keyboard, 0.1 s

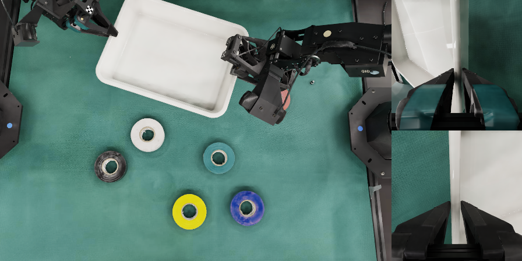R 109 590 244, -41 90 15, -85 -44 28, 8. L -166 590 332, 69 67 -25, -64 74 22, 8. Camera 678, 3 98 19, 100 -3 0

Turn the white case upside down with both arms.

R> x8 L> x8
